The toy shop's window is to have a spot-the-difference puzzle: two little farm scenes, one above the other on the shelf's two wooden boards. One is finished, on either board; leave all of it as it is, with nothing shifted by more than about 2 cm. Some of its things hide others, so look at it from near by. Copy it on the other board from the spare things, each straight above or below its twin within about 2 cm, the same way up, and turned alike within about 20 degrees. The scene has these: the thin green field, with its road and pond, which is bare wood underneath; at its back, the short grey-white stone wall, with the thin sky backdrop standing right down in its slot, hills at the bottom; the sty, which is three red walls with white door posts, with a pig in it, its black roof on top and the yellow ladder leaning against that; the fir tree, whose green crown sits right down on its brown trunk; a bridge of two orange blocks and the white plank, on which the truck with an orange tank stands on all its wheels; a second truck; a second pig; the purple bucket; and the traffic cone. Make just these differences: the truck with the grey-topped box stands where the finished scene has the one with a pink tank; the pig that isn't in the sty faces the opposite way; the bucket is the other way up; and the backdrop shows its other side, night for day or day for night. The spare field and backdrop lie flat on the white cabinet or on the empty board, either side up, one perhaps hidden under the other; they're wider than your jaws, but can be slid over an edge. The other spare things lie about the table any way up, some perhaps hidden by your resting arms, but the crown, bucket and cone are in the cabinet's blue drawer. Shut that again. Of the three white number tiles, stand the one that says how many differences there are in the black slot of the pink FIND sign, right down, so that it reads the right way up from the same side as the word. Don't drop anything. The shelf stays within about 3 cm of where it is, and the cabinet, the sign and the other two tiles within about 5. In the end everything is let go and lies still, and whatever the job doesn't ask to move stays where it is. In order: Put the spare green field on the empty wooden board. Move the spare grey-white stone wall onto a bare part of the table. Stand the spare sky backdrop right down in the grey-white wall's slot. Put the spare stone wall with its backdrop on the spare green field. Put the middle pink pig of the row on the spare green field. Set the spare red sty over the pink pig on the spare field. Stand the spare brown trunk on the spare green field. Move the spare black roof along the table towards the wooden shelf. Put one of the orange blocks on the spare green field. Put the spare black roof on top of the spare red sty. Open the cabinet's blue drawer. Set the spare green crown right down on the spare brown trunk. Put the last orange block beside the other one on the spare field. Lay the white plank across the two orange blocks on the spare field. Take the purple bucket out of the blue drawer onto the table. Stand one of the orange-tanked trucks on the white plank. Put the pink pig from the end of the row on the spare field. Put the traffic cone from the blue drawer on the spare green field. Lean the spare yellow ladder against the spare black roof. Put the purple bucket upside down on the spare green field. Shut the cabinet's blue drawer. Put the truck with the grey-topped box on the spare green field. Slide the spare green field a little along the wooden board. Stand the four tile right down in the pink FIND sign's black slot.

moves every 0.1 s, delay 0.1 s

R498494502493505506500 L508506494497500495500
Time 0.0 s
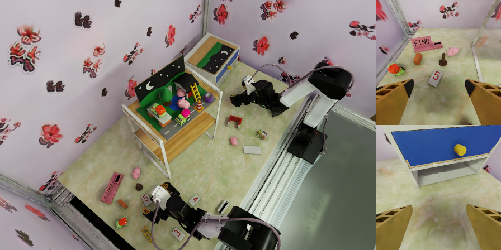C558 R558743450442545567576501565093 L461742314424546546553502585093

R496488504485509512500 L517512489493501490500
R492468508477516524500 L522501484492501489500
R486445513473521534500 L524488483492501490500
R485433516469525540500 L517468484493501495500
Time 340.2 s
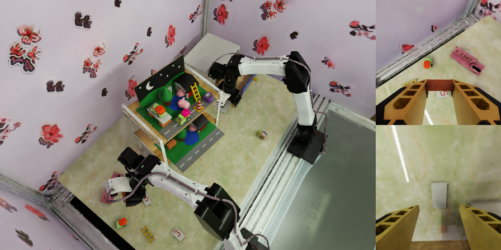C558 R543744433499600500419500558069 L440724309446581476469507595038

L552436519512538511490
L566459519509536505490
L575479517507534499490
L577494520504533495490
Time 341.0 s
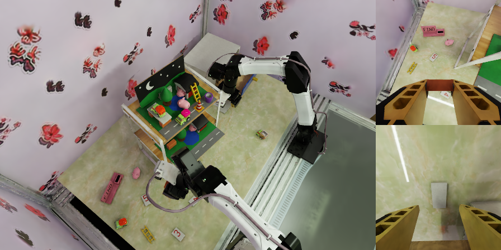C558 R543744433499600500419500558069 L481709319445582518536504593038

L528489568515530510490
L518490564515527510490
L514490560515525510490
L512489546513519507490
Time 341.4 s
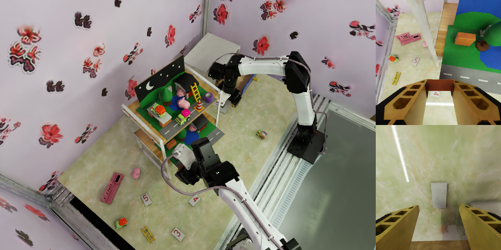C558 R543744433499600500419500558069 L491709334448578535560504580038

L513487535512515505490
L507489524511509504490
L501493517510505503490
L499494514510503502490
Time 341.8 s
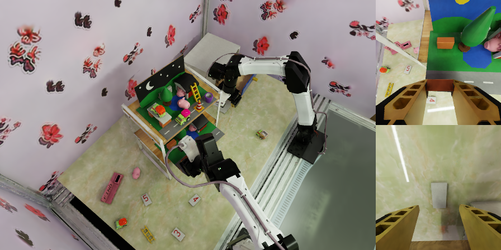C558 R543744433499600500419500558069 L494710341450575543569505572038

L499493513509503501490
L499490512510503501490
L500489512510503501490
L501488512510503501490
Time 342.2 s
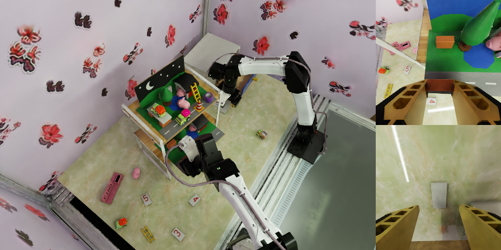C558 R543744433499600500419500558069 L494711341450575543570506572038

L501489512510503501490
L501489510509502501490
L500489508508501502490
L500488506507501502490
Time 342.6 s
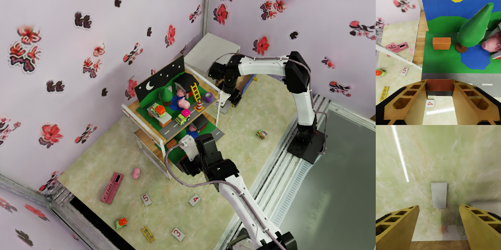C558 R543744433499600500419500558069 L494711343451574546571503570038

L499490503505500502490
L499494501503500501490
hold
hold
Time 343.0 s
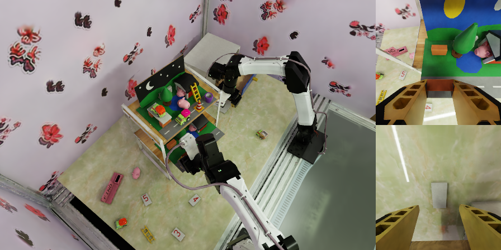C558 R543744433500600500419500558069 L494708345450570551571500570038

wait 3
R497505502501500501500 L497501503500500500490
R495509503 L495501506501500501490
R495519504501500502500 L491506510
R494529504 L487512513
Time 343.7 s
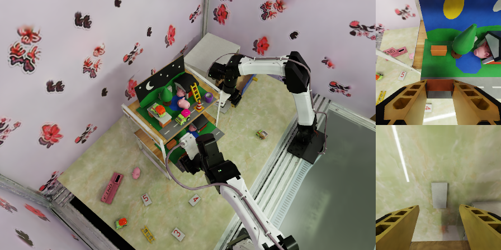C558 R543745433500600500419500558069 L494708345450569552572500570038

R496533504 L486518512
R496533503501500501500 L488521509
R496525502 L492517506498499499490
R496518502501499502500 L494512504
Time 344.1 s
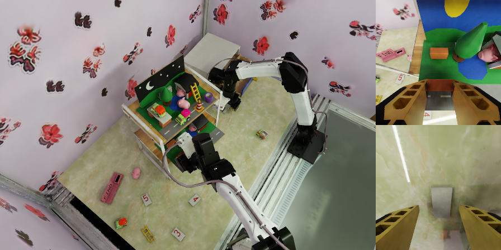C558 R544753433502600499419502559069 L491711348450569552571500570038

R497511502 L495509504
R496508502 L495508502
R497507502 L496508502
R497507501 L496508501
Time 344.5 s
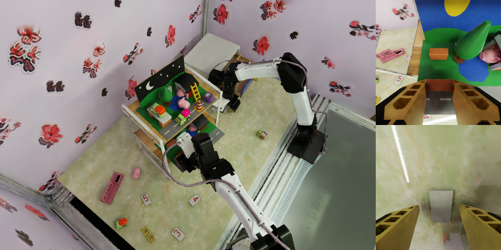C558 R544755433501600499419502559069 L490712348450569552571500570038

R498507501 L496508501
R498507501 L496509501
R498506501 L497507501
R498503501 L498504500
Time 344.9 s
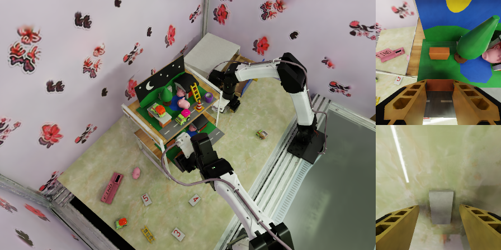C558 R544756433501600499419501558069 L490714349450570551571500570038

R498501501
hold
hold
hold
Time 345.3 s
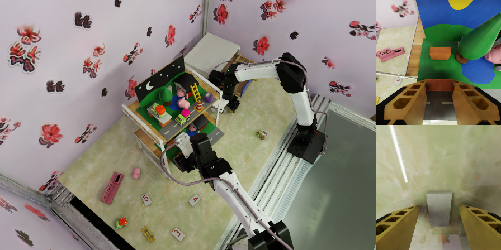C558 R543757433500600500418500558069 L489714349450570550571500571038

hold
R501500500500500499460 L500500500500500500522
R501500500500500499460 L500500500500500500522
R501500500500500499478 L500500500500500500516
R501500500500500500492
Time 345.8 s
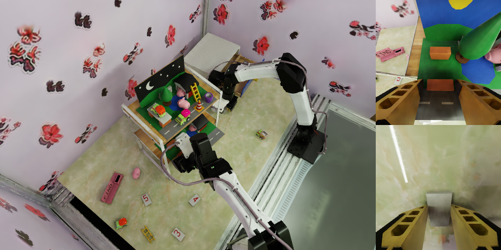C558 R543757433500600500418500558037 L489714349450570550571500571058

R501500500500500499492
R500500500500500500492
R505491492499497498490
R510482484498494496490
R504478476500487499490 L506497492498499499500
R499474469502482503490 L512495484496498498500
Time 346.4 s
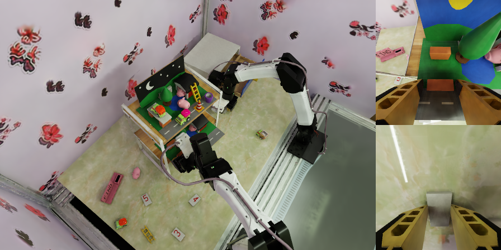C558 R544757433500600499417501556037 L489714349450570550571500571059

R498473456503475505490 L517490480496499498500
R499473450503472506490 L520483477497499499500
R499479450503471506490 L524468491505504503500
R498486452503472507490 L526458504511510506500
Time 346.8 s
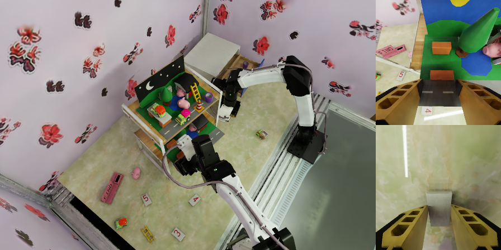C558 R545754419502600499407502536037 L492712345451571550571500570059

R498492461503477507490 L538455513515518509500
R497494468502482507490 L550455518518526511500
R496499482502489505490 L565469515518533511500
R496505490501493504490 L572482509518536511500
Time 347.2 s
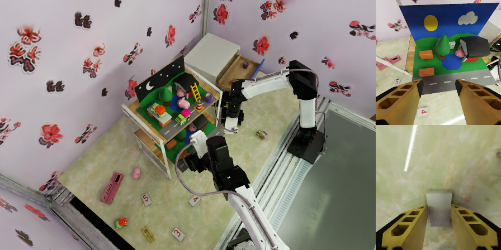C558 R548756406503600499401503513037 L504701348456560567582498557059

R496503495501496503490 L564507500513531508500
R498503496501498502490 L553523495509525506500
R497501498501499503490 L533529493504516504500
R497500500501499503490 L521527493501510502500
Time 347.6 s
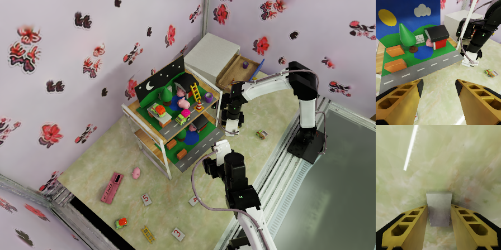C558 R548757405503600499401503511037 L522709346474553581595499531059

R497500500501499503490 L510511499501505502500
R497500499501499503490 L505501503502503501500
R497500498501499503490 L504493505504502501500
R497500498501499503490 L504493505503502501500
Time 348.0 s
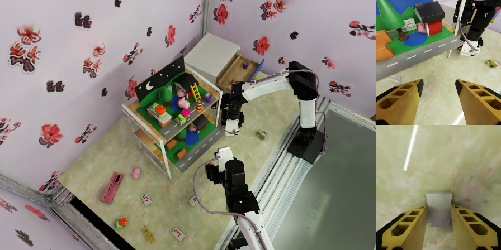C558 R548757405503600499401503511037 L524717344477555580596500527059

R497500498501499503490 L504495504502502501500
R497500498501499503490 L505495503
R497500498501499503490 L505495503502502501500
R497500499501499503490 L505494503502502501500
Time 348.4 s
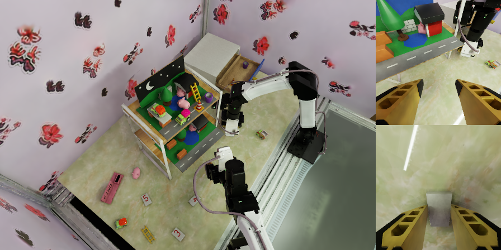C558 R548757405503600499401503511037 L524717344477555580596500527059

R497500499501499503490 L504494502
R497500498501499503490 L502495501
R497500498501499503490 L500496501
R497500498501499503490 L500496501
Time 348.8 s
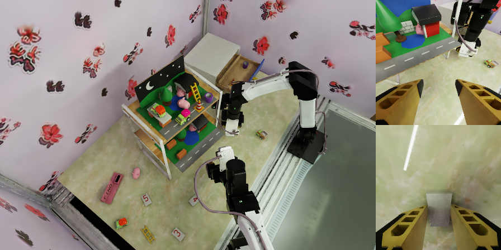C558 R548757405503600499401503511037 L525716345478554581597501526059

R497500498501499503490 L500496501
R497500498501499503490 L500496500
R497500498501499503490 L500497500
R497500499501499503490 L500497500
R497500499501499503490 L500498500
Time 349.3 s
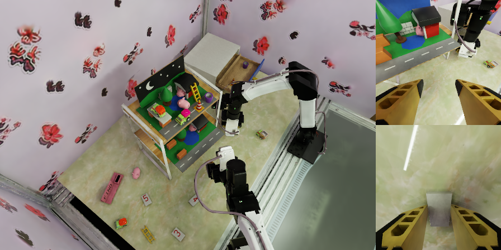C558 R548757405503600499401503511037 L525716345478554582597501525059

R497500498501499503490
R497500498501499503490
R497500498501499503521 L503497494495500498500
R497500499501499503521 L506496487489500496500
R497499498501499503515 L515489481485504495500
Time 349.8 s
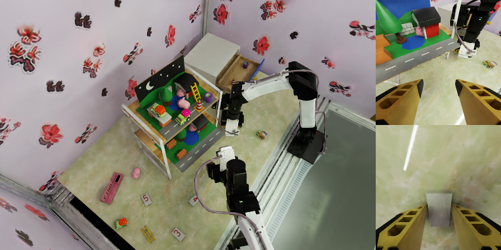C558 R548757405503600499401503511049 L525715344479554581597501525059

R496498499501499503500 L523487475482509495500
R500489502500500499500 L542497479481519495500
R504481504499502496500 L557509485481527494500
R506472505500502495500 L570528490484535494500
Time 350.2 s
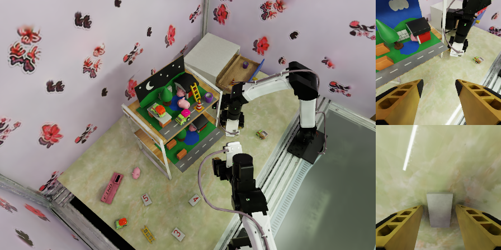C558 R548757405502600499401502511056 L533706342489560579599500514059

R507465504500501495500 L575540493487538493500
R510460505501502495500 L576544491491539493500
R511454507502504496500 L577546489493539493500
R507443516506505499500 L574542494499537493500
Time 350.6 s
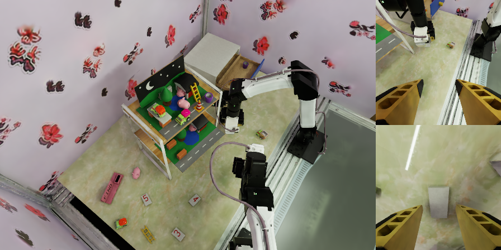C558 R548751405505600499401505511056 L556714341521568570597495476059

R503434524509507502500 L571537500503535493500
R502432537512509504500 L560536509507528493500
R505434546515512504500 L550534517509522493500
R510446556517514501500 L527530533511509494500
